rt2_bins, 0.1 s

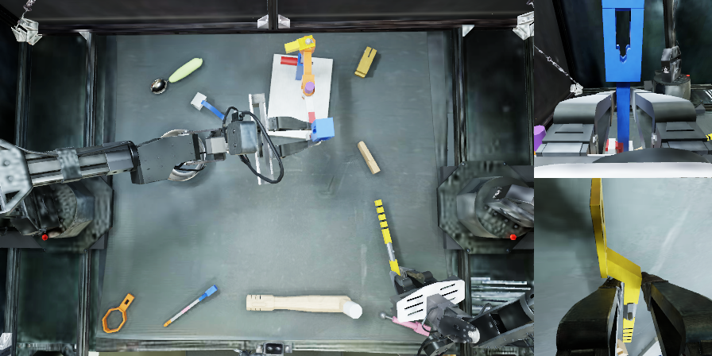R -142 -267 49, 26 31 -91, -21 94 26, 13. L 125 -75 237, 9 -100 2, -99 -9 -8, 11. Camera 1 -7 855, 8 2 -100, 0 -100 -2

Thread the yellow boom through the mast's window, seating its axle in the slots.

0 126 136 136 128 126 126 255 128 129 129 127 129 124 255
